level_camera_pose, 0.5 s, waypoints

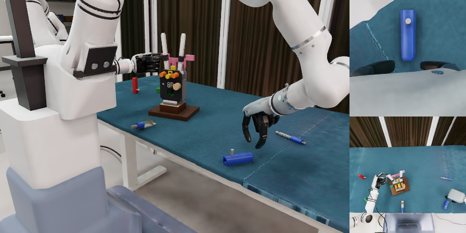R 214 323 659, -25 97 -7, -27 0 96, 37, tips -11 95 124, -26 124 149, -24 69 86, -40 74 73, -55 78 62. L -41 153 1104, 88 -26 -39, 40 0 91, 11, tips -13 98 113, 3 113 148, 10 72 83, 28 75 80, 45 79 71. Camera 377, 0 35 94, 100 0 0
R553581415475597493473500596037t500500500i500500500m500500500r500500500l500500500 L490538526588474461540500591011t500500500i500500500m500500500r500500500l500500500

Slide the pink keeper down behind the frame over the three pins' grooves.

R553581415475597493474500596043t500500499 L489541524588474461540500591000
